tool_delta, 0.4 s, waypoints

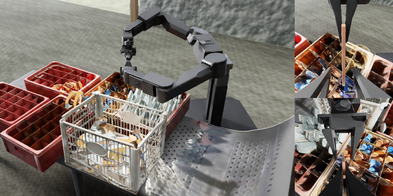R -119 871 1679, 5 62 -79, -100 0 -7, 3. L -119 918 1635, -6 50 86, 100 0 6, 40. Camera 1198, 0 56 83, 100 0 0

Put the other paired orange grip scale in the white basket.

R498500502500500500497 L499500500500500500460
